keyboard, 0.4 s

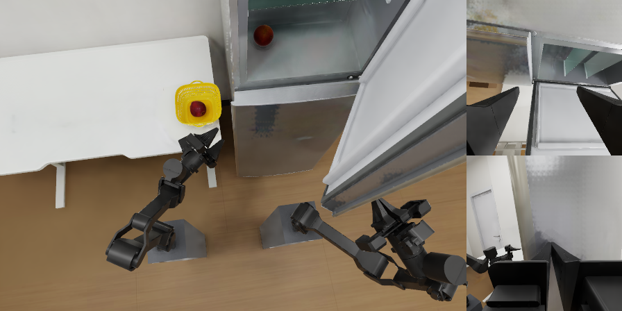R 336 696 130, -52 -17 84, 84 7 53, 0. L -49 900 369, 70 -9 71, -17 -98 4, 84. Camera 1224, 0 95 32, 100 0 0

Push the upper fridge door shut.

R> a24 f3 w9 k2 e3 l3 z2 L> x1
